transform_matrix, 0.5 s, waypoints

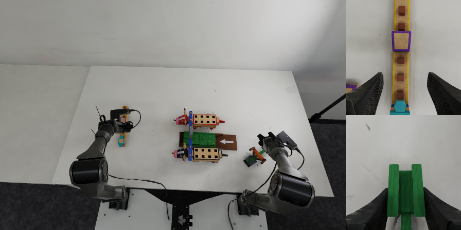R 257 -433 66, 25 -35 -90, -82 -58 -1, 42. L 339 334 71, 40 3 -91, 12 -99 2, 61. Camera -81 34 996, 48 3 -88, 4 -100 -1
right matrix: 0.519 -0.816 0.254 0.257 -0.738 -0.577 -0.349 -0.433 0.431 -0.006 -0.902 0.066; gripper: 0.042
left matrix: 0.907 0.119 0.405 0.339 0.119 -0.993 0.027 0.334 0.405 0.024 -0.914 0.071; gripper: 0.061

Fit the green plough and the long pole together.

right matrix: 0.519 -0.816 0.255 0.257 -0.738 -0.578 -0.349 -0.433 0.432 -0.007 -0.902 0.066; gripper: 0.000
left matrix: 0.911 0.107 0.399 0.345 0.096 -0.994 0.048 0.340 0.402 -0.005 -0.916 0.056; gripper: 0.060
